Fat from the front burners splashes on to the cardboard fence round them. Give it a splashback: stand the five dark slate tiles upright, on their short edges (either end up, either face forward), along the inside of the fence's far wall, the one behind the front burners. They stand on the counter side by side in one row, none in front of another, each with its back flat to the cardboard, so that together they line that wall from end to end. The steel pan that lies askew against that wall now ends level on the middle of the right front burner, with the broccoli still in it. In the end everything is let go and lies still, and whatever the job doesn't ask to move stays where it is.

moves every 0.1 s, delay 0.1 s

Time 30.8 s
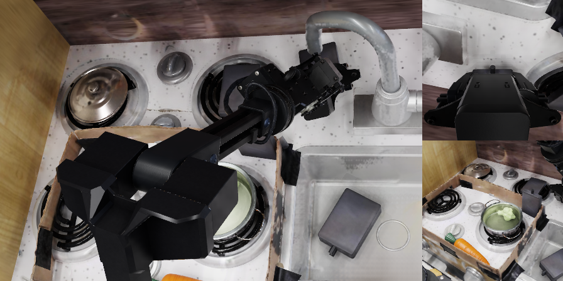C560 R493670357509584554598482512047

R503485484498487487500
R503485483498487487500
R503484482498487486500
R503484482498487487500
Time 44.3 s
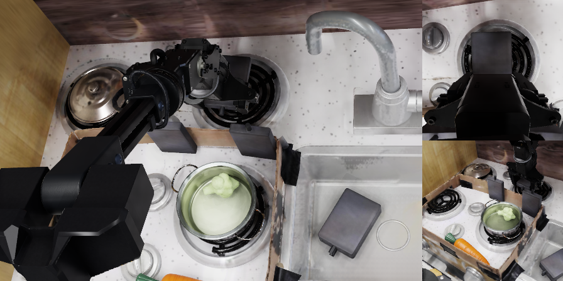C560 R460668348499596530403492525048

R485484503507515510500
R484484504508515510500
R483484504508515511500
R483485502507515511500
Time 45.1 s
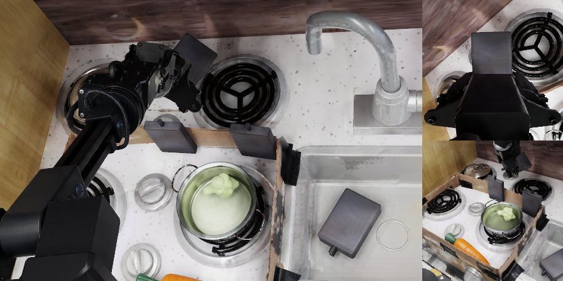C560 R444657352488585551433456559048

R484488499507514511500
R483488498507514512500
R483488498507513513500
R484490497507513512500
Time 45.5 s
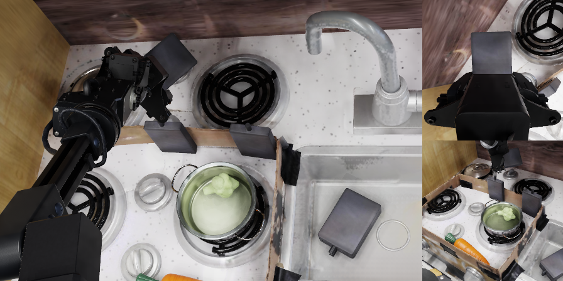C560 R438653353486579559452442566048

R484491496506513513500
R483491495506512513500
R484492494506513514500
R485493493507511513500
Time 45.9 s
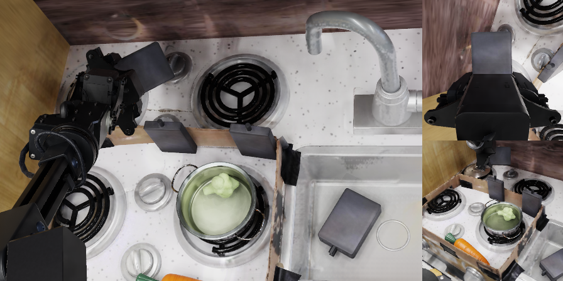C560 R430649352483570570481428567048

R486494492506511514500
R486495492505511515500
R487496491505510515500
R487497490505509514500
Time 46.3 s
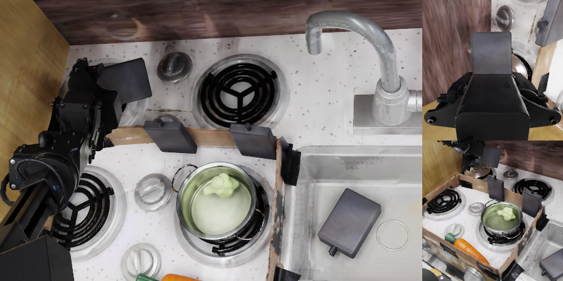C560 R424647350482561577510423563048

R489499490505509514500
R490501490504510515500
R492502490503510515500
R494502490503510515500
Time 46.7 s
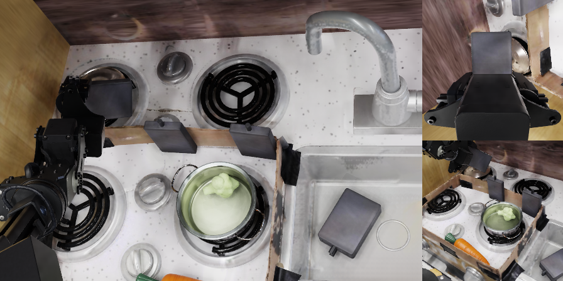C560 R420646347481552583532423556048

R495503491503510516500
R496504491502510516500
R498505492502510515500
R499505493502510516500
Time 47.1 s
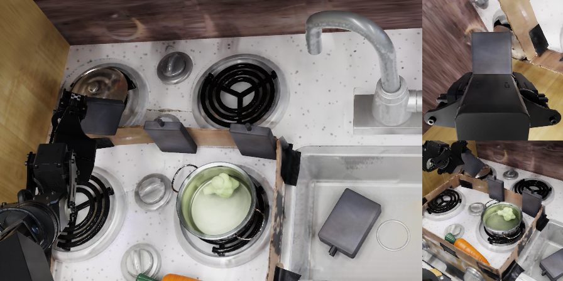C560 R418646344481543588557432546048

R500506494501510516500
R500506494501510515500
R501505495501510515500
R502506496501510515500
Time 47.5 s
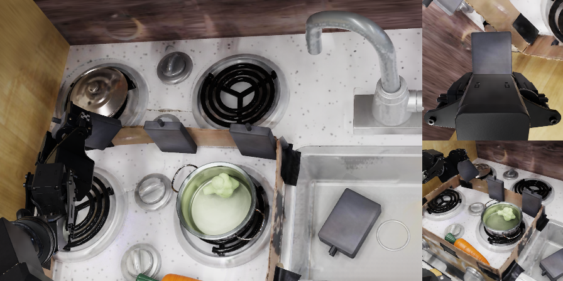C560 R417647342484537591578448535048

R502504500502510515500
R501504502503510516500
R501504502503510516500
R503506501502511516500
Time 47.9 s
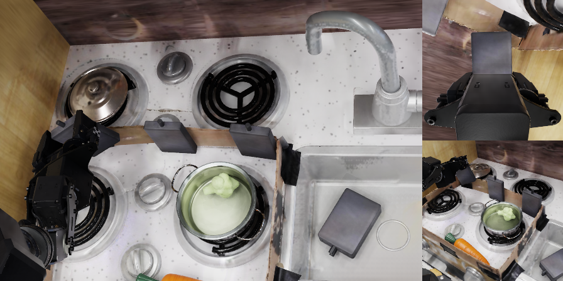C560 R419649342489531594593470521048

R503507502502511516500
R503506505502510515500
R501506505502508513500
R501505505502507510500
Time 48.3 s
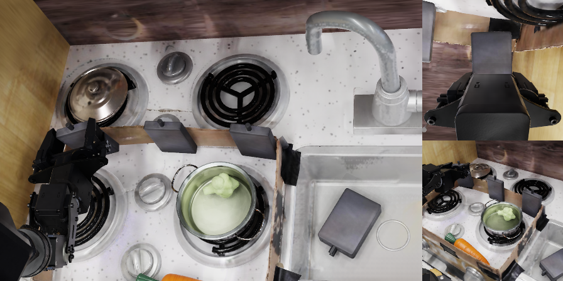C560 R420652342495528596599492507048

R501504505502506508500
R501504504502504504500
R501505503
R502503502
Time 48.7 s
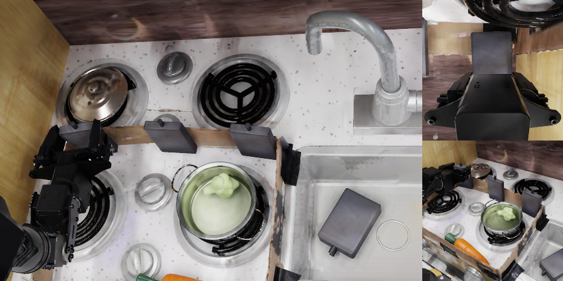C560 R420655344498526596600498503048

R502499501
R502497501
R502498501
R502497502
R502498501
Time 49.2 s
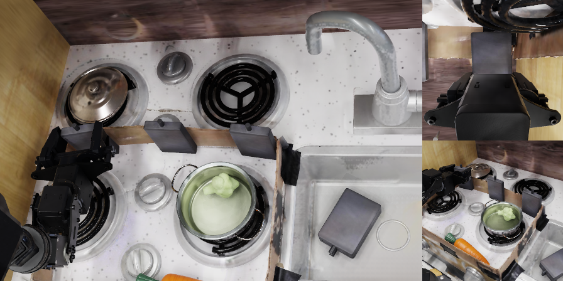C560 R420655344498526596600498502048

R501499501
hold
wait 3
R499502501499500500500
R497505502
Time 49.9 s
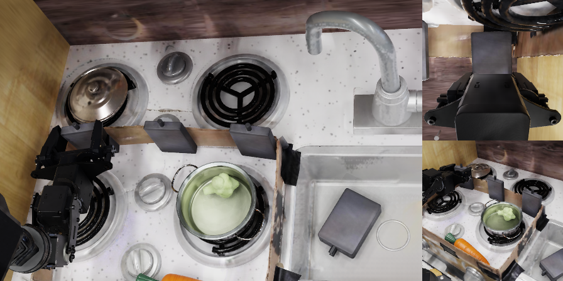C560 R420655344499525597600498502048

R496507502498499501500
R497506501
R496504501
R497504502501499499500
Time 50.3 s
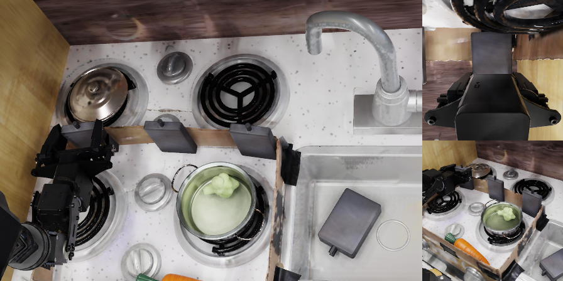C560 R419656345499526597600499501048

R497505501
R498506500
R498503500
R498501500
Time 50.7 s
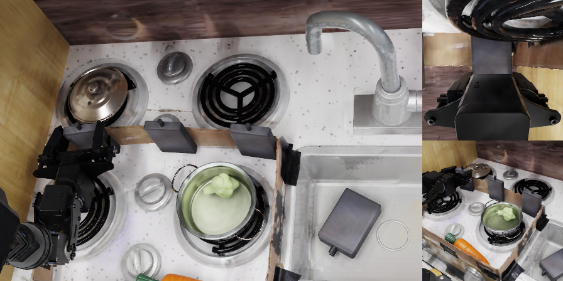C560 R419658345499526597600499501048

hold
R498501500
hold
hold
hold
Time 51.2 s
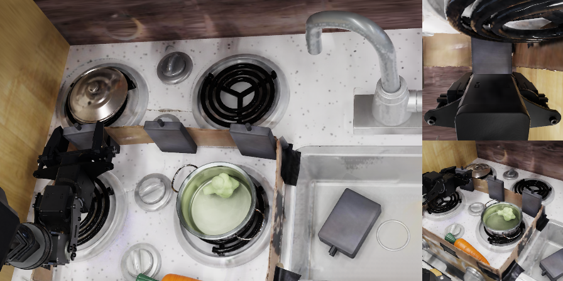C560 R419658345499526597600499501048

hold
R499500500499500501514
R500500500499500500506
hold
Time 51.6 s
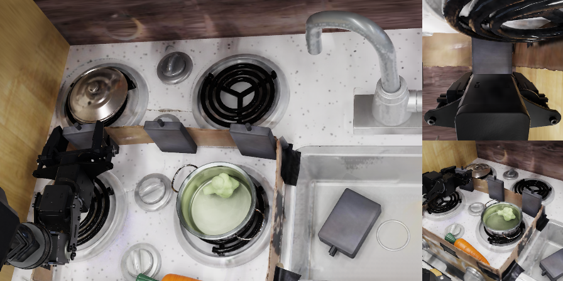C560 R419658345499525597600499502050

hold
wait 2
R502495498
R504490496499500499500
R507484498499501499500
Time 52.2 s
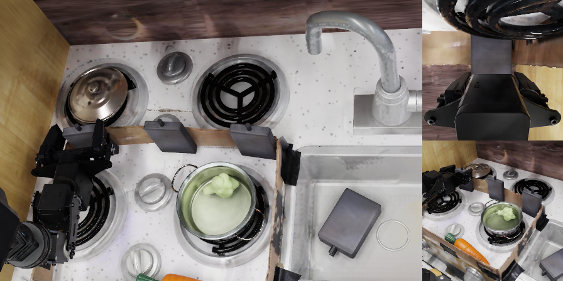C560 R418655346498524597600500502052

R510483501499502499500
R509486498496498494500
R507489493492493489500
R511491492490492488500
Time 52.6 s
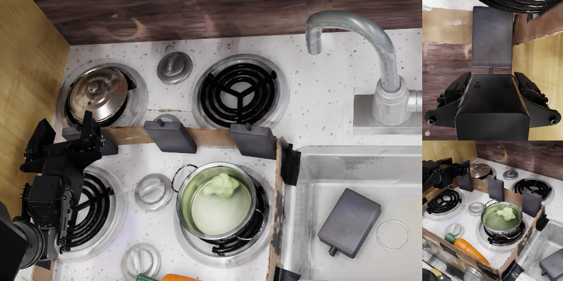C560 R419650344495531595599491508052

R514492492490492488500
R517494491490492488500
R518495491490492488500
R520495492490492488500
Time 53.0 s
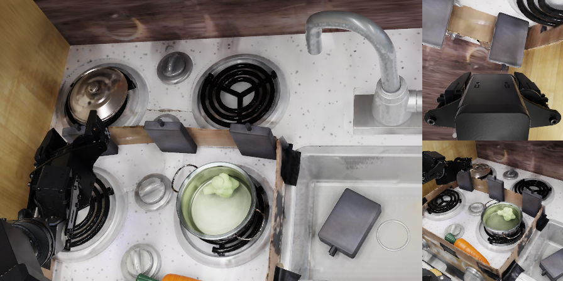C560 R422649341490544589595477522052

R522497491490492488500
R523498491490492488500
R524499491490492489500
R526497494491492490500
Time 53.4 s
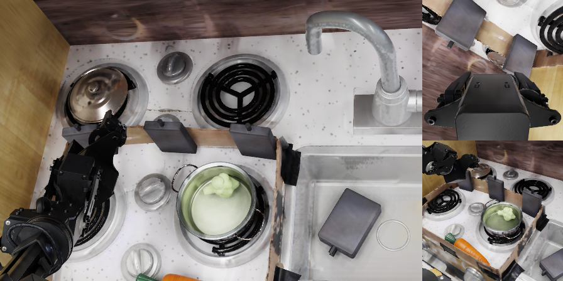C560 R430649337487561578583464542052

R525496496491491490500
R526497496492489489500
R527499495492489490500
R527500495493488490500
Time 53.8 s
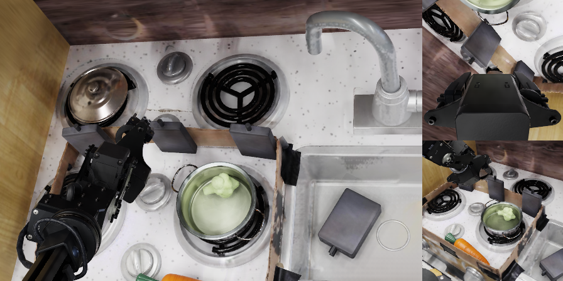C560 R437650334486573567569458559052

R528500496494488491500
R529502495493488492500
R529503495493488492500
R529504494494487493500
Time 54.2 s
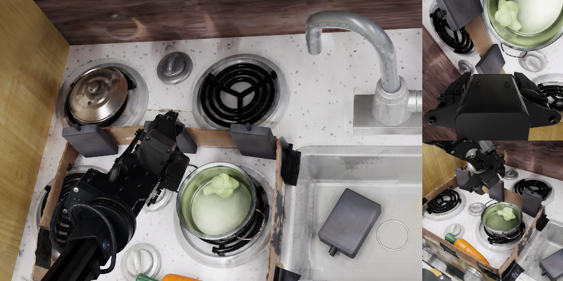C560 R448652331484582555546457578052

R529504494494486493500
R530506493494486493500
R529507492494485493500
R530507491494485494500
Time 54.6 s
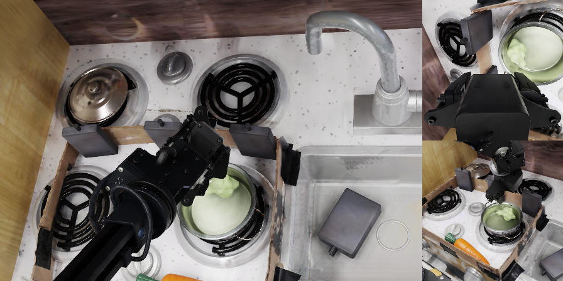C560 R458654328482588544520460589052

R530507491495485495500
R530508491495485495500
R530510490495485495500
R530510491495484495500
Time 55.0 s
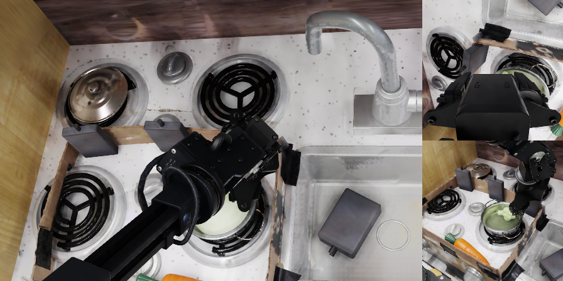C560 R469657324481592533493465594052

R530512491495484496500
R528513493495484496500
R527514493494484495500
R525516494494484495500
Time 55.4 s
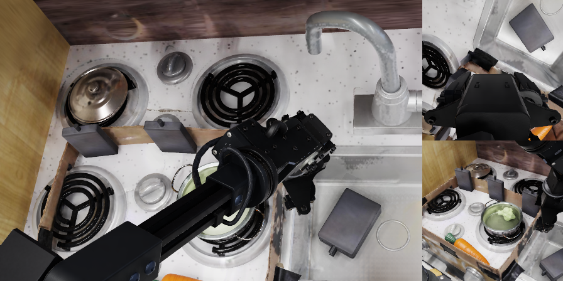C560 R480663320482596521467474591052

R524518495494484496500
R522520497494485496500
R521521498494485495500
R515521500494483495500
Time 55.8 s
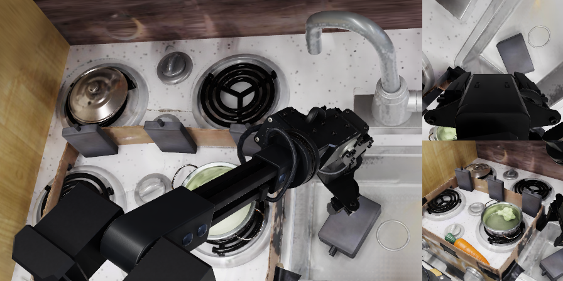C560 R488669319485598510446483583052

R510521502494482495500
R507521502494484496500
R507519500495486497500
R505516500496488498500
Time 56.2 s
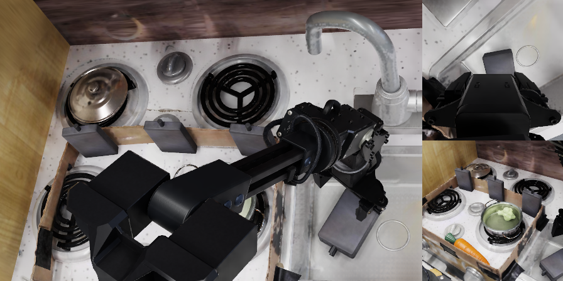C560 R493677317490599498429494570052

R504509501498494499500
R503508501499495499500
R502508501499494498500
R502508500498494499500
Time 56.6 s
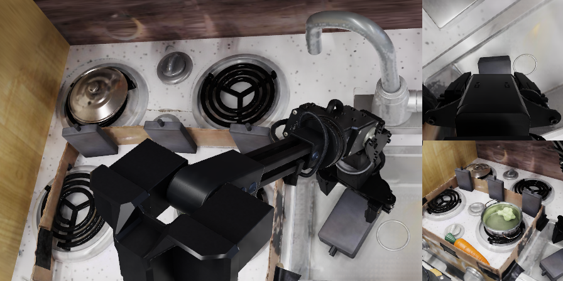C560 R495681317493600494422498563052

R502508501498494499500
R502506501499495499500
R501507500
R500507500
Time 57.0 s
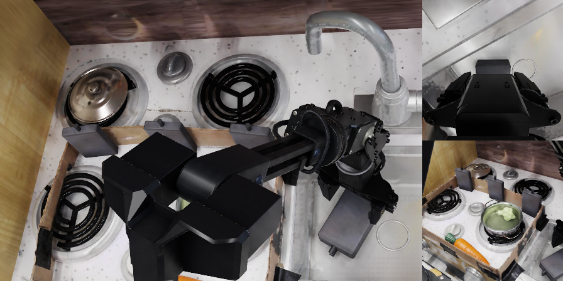C560 R495684317494599491418500557052

R500505500
R500503500
hold
hold
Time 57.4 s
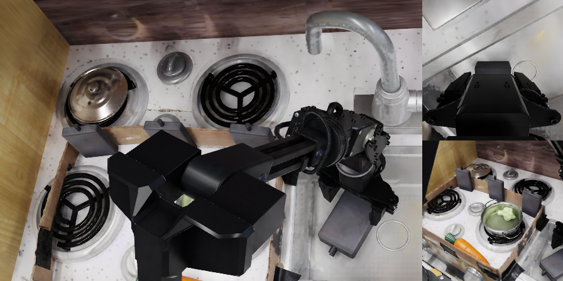C560 R495685317494599491418500557052

hold
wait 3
R500504500
R500507500
R500508499
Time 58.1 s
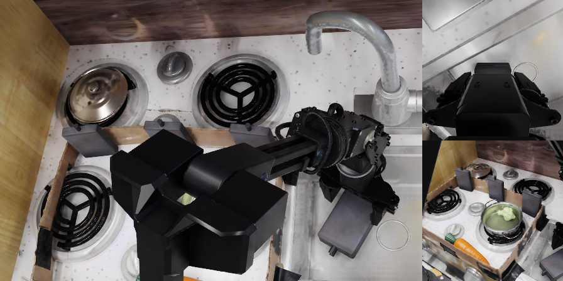C560 R496686317495600492417500556052

R500507500
R500507500
R500505499
R500503499
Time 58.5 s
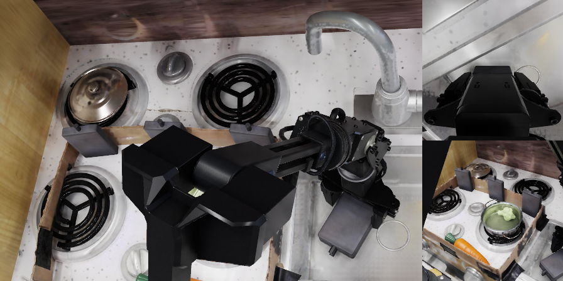C560 R496689317495599491417500556052

R500503500
R500503500
R500502500
R500501500499501500494
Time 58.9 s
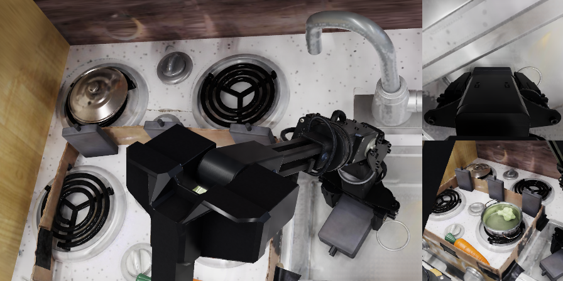C560 R496690317495599491417500556052

R500500500499501500494
R500500500500501500489
R499500499500500501489
R499500499499500501494
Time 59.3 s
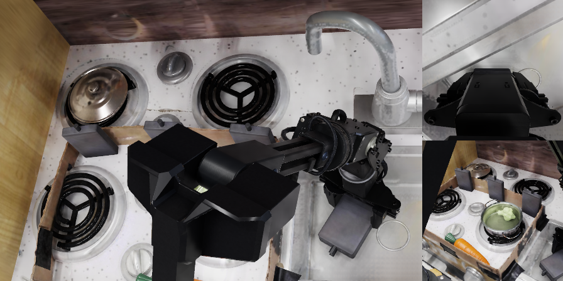C560 R496690317495600491417501556048

R499500500500501500494
R500500500500501500494
R499500500500500500504
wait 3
R499494499501500499500
R498487498502499498500
R498480501509498495500
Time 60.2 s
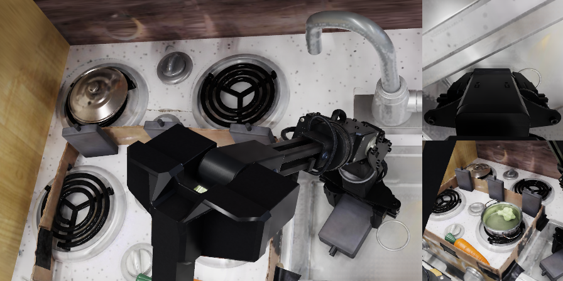C560 R496689317496600492417501556048

R498475502514497491500
R497470500515497490500
R495465500516496490500
R494459500517495490500
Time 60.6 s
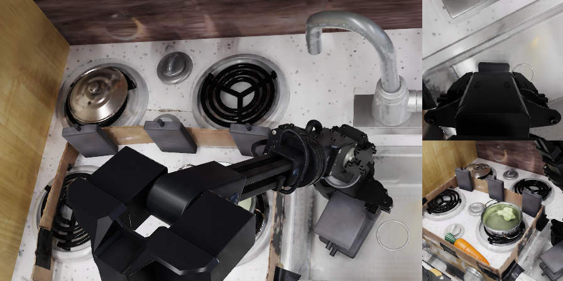C560 R495679317509599512415501552048

R492454499517496490500
R487454500517495491500
R483456502517494492500
R479464507516494494500
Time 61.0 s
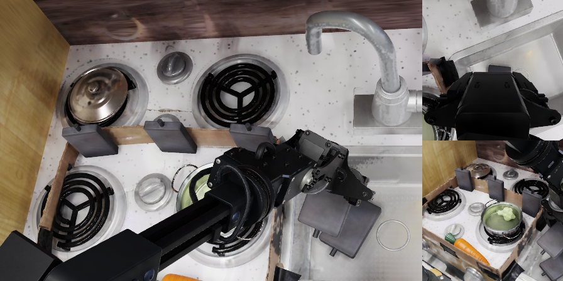C560 R491664317517594531412501547048

R476470510516494495500
R473479514517494496500
R470483516518494496500
R481490509511496498500
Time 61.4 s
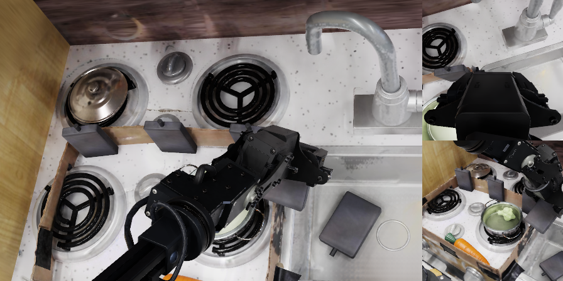C560 R480653324520581555408497538048

R478493509511496498500
R473493512516496496500
R465495512518495497500
R464497510518496498500
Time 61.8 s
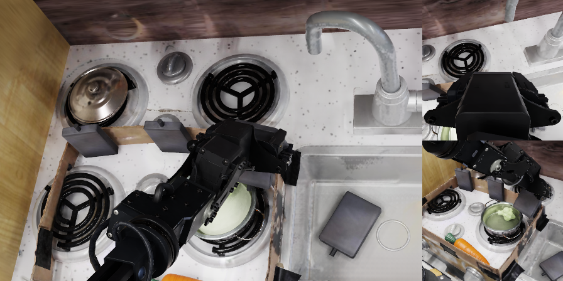C560 R470651329520567572405494531048

R462498506517496496500
R462499504516495495500
R461501504515494494500
R461504504513494494500
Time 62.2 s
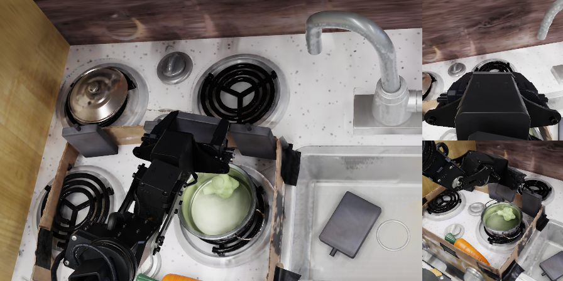C560 R456648333520544588403493525048

R471504502508495497500
R473507505508495497500
R471508510511496496500
R468511510509494496500
